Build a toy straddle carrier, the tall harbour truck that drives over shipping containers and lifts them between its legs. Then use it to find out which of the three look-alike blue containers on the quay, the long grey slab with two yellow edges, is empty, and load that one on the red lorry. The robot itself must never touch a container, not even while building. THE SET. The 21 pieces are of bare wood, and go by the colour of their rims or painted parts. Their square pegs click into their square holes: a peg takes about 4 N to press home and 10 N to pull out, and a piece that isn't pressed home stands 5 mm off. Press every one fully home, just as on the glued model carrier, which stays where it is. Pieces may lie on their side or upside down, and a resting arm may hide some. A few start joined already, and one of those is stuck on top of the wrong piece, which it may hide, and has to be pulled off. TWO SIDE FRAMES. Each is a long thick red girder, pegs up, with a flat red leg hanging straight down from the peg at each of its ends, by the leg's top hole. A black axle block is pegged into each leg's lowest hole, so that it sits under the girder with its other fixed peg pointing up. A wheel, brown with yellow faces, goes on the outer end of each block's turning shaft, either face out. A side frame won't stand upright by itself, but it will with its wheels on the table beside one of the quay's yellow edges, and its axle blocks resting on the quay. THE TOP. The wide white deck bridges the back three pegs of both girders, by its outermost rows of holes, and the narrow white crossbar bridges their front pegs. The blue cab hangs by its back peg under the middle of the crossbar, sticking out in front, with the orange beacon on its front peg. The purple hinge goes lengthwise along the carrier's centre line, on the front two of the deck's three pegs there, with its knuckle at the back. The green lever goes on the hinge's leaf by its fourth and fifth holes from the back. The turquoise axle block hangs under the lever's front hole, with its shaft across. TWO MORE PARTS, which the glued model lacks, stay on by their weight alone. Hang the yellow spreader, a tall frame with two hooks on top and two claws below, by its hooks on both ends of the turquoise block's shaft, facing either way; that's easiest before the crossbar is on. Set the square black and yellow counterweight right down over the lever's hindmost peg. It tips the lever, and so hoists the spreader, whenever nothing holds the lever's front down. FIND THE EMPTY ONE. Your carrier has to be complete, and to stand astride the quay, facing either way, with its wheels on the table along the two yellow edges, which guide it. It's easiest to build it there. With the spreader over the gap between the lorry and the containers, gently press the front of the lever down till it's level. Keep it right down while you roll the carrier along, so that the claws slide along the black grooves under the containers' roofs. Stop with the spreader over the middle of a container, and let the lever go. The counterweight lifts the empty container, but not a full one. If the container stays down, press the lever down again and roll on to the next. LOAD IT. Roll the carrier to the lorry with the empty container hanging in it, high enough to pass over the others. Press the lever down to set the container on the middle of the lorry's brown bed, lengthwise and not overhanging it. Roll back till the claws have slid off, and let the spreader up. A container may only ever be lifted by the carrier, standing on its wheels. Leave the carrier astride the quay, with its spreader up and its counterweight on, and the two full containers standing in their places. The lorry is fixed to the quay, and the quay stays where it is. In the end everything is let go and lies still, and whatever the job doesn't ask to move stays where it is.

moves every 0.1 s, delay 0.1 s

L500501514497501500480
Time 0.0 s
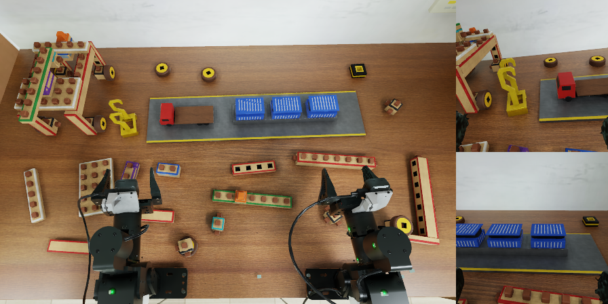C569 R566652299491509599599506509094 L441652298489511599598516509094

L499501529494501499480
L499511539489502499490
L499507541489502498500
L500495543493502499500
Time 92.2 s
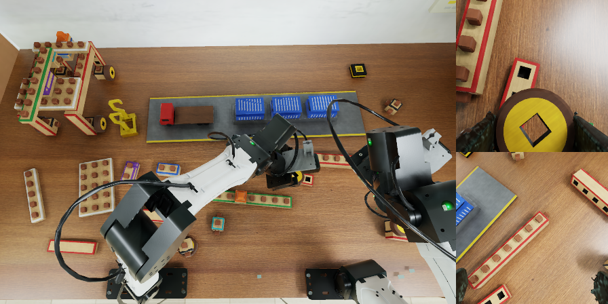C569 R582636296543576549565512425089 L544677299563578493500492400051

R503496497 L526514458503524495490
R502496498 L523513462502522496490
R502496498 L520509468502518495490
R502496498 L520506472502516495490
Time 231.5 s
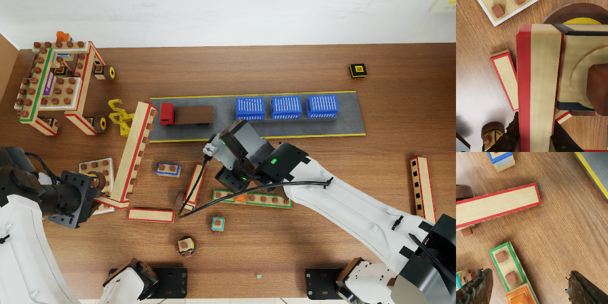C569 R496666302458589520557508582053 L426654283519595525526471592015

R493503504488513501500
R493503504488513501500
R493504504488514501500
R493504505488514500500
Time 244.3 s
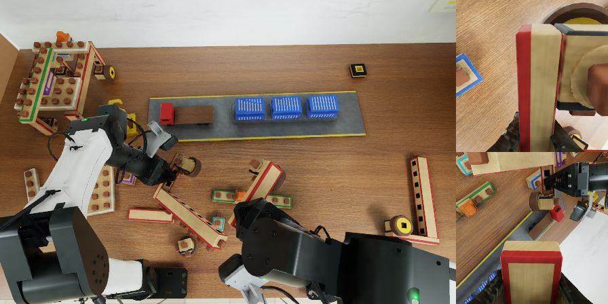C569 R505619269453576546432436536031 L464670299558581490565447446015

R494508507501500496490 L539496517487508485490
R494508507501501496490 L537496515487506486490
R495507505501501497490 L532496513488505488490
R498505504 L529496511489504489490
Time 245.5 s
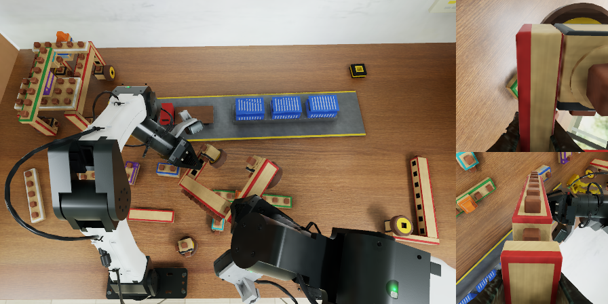C569 R504621271456577547430438535031 L479670305570562465547423457015

L505494499
L504495500
L502496501
L501497502
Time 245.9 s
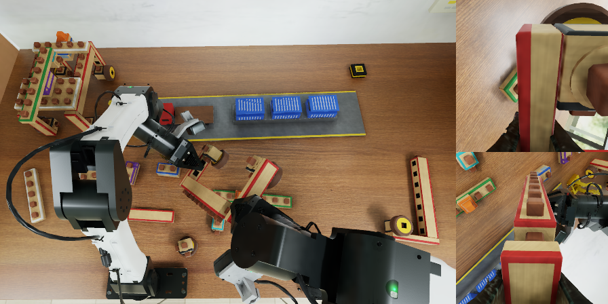C569 R504621271456577547430438535031 L480670304571561464545422457015

L500497502
L500498501
hold
hold
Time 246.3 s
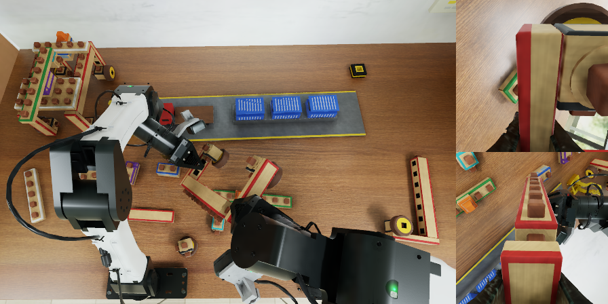C569 R504621271456577547430438535031 L480669305571561464545422457015

R498500500
R496500500499500501490
R496501501
R497501501
R498502500
R498503499
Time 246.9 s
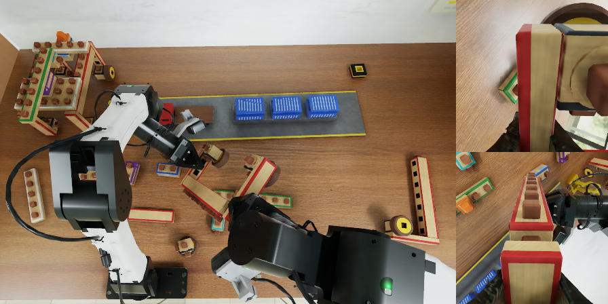C569 R503621272456576547430438536031 L480669305571561464545422456015

R498503499
R498502499
R498502499
R498502499
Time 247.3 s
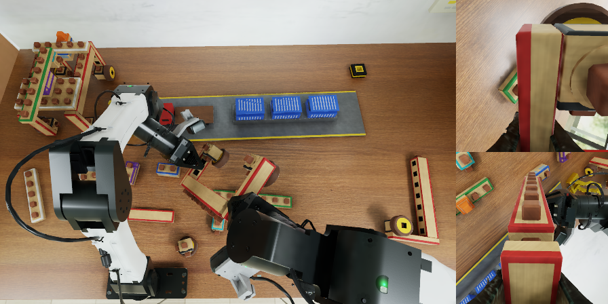C569 R503622272456576548431438536031 L480669305571561464545422456015

R498503499
R498503498
R498504499
R498503499
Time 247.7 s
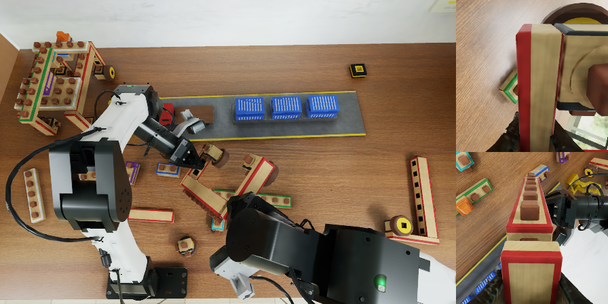C569 R502622272456576547431437536031 L480669305571561465545422456015

R499503499
R499503499
R499502500
hold
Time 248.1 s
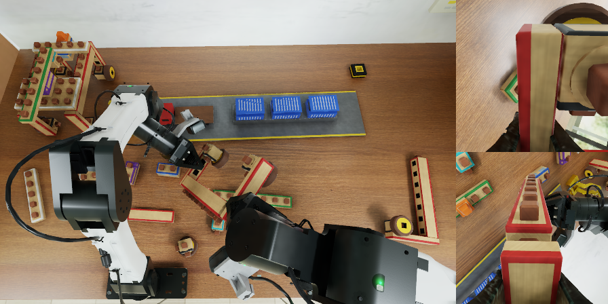C569 R502623272455576547431438536031 L480669305570562464545423455015

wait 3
R499504498499499499490 L502497499498499499490
R498507496497499499490 L504495499498498498490
R498509495497498499490 L504495499497497498490
R498510494496498498490 L505493499496496497490
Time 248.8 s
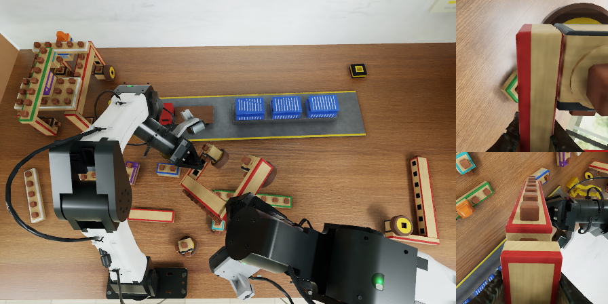C569 R502623272455577546430438536031 L480669305570562464545423455015

R498509494496498498490 L506493500496496497490
R498508493496498498490 L506492500495495496490
R497509492496497498490 L507492500495495496490
R497510490496496498490 L507491500495495496490
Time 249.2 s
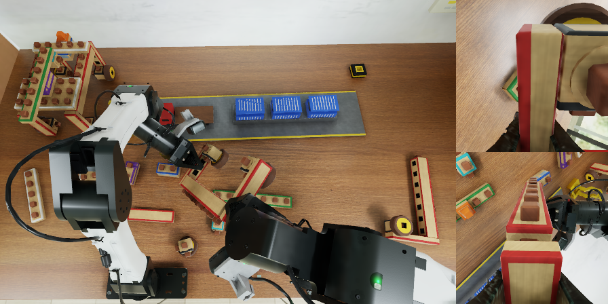C569 R502624272455577545430438536031 L480670305570562464545423454015

R497510490496496497490 L507491500495494496490
R497511489495496497490 L507491500494494496490
R498508493497498498490 L507492500495495496490
R499505496499499498490 L506493500496496497490
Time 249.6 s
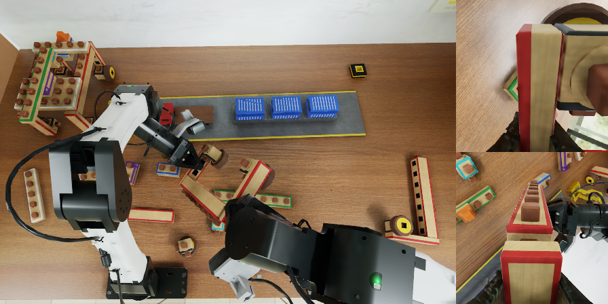C569 R501624271454577544430438536031 L480670305569563464545424454015

R500502499500500499490 L504496500498497498490
R501498502502501500490 L502498500499499499490
R501498501 L502498500
L502498500
L502498500
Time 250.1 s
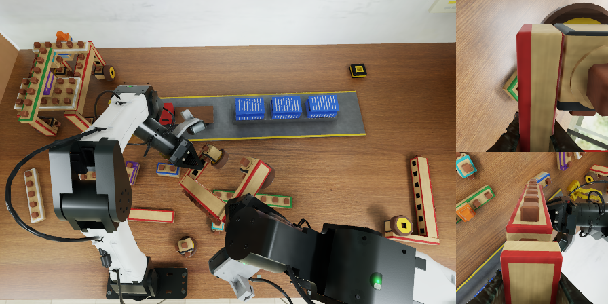C569 R502624271454577545430438536031 L480670305569563464545424454015

L502498500
L502498500
L501498500
L501498500
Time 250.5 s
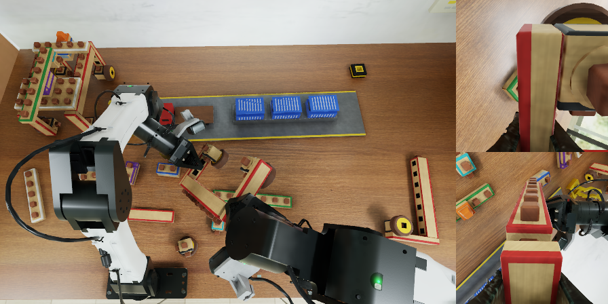C569 R502624272455577545430438536031 L480670305570562464545423454015

L501498501
L501499501
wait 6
R499504497498499499490 L503498500498498499490
R498507494496498498490 L504496499497497498490
R498509493495498498490 L505495500497497497490
R498510492495497498490 L506494500496496497490
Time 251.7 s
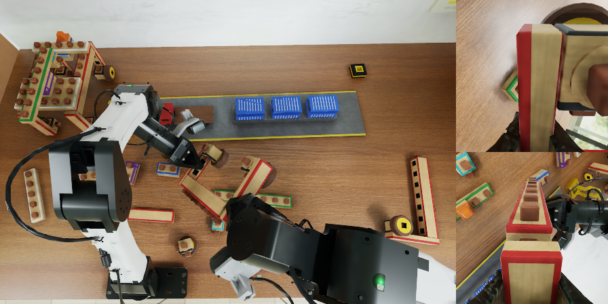C569 R502623272454577545430438536031 L480669305570562464545423455015

R497509491495497499490 L505494500496496497490
R497510490495497498490 L505494499496496497490
R497511489494497497490 L505494499496496497490
R497512489494496497490 L506494500495495497490
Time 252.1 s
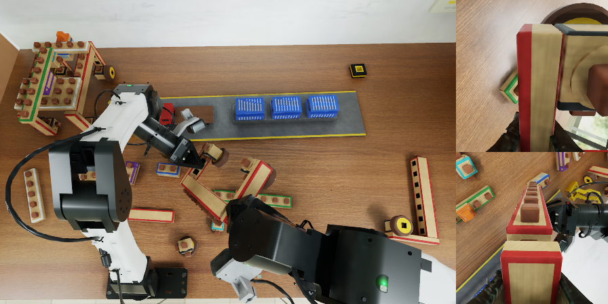C569 R502623271454577544430438535031 L480668305571561464545422457015

R496512488493496498490 L504496502497495498490
R497511486492495498490 L504496502496495498490
R498508490494497499490 L503498502498496499490
R499505494496498500490 L501500501499498500490
R500501498498500500490 L499502501501500501490
R501498502500502501490 L497505501502502502490
L497505501502502502490
L497505501502501502490
L497505501502501502490
L497505501502502502490
L497505501502502502490
L497505501502502502490
L497505501502501502490
L497504501
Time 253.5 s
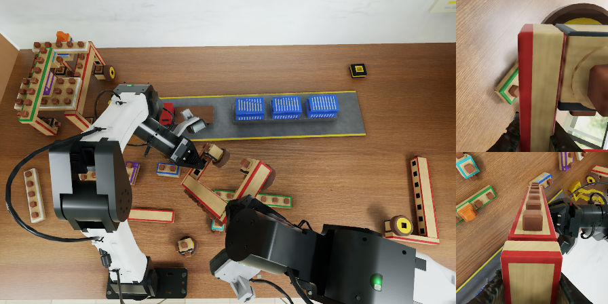C569 R502624271455578544429439536031 L481668305572560464545421457015

L498503500
R500498499 L498503499
R500498499 L498503499
R500498499 L498503499
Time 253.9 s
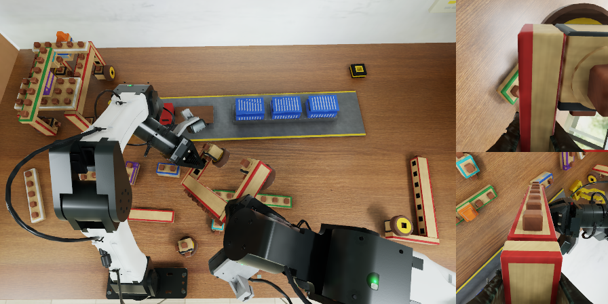C569 R502625271455578544430439536031 L481668305571561465545422457015

R501498500 L498502499
R501498500 L498502499
L498502499
R500498499 L498502499
R500498499 L499502499
R500498499 L499502499
L499502499
hold
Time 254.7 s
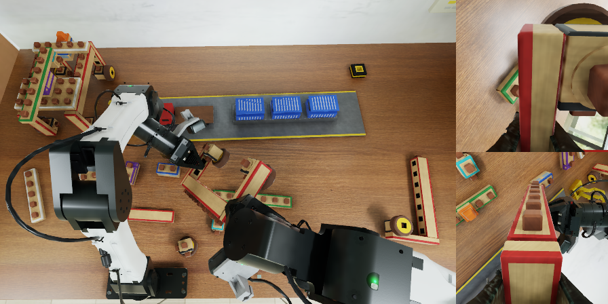C569 R502625271455578544430439537031 L481669305571560464545422458015

hold
hold
hold
hold
